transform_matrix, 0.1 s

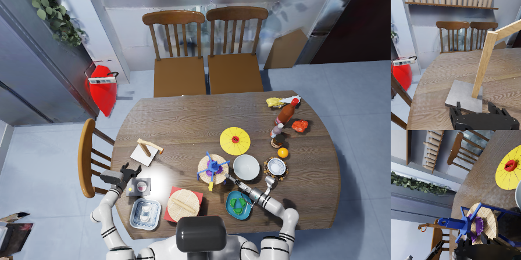R 321 -168 178, 65 69 -32, -1 -41 -91, 27. L 417 320 122, 78 -22 -59, -26 -97 3, 64. Camera 71 -10 1302, 42 -1 -91, -5 -100 -2
right matrix: 0.762 -0.011 0.648 0.321 -0.596 -0.405 0.694 -0.168 0.255 -0.914 -0.315 0.178; gripper: 0.027
left matrix: 0.576 -0.259 0.776 0.417 -0.133 -0.966 -0.224 0.320 0.807 0.026 -0.590 0.122; gripper: 0.064

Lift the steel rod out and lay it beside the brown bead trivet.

right matrix: 0.754 -0.002 0.657 0.298 -0.630 -0.287 0.722 -0.150 0.187 -0.958 -0.217 0.175; gripper: 0.026
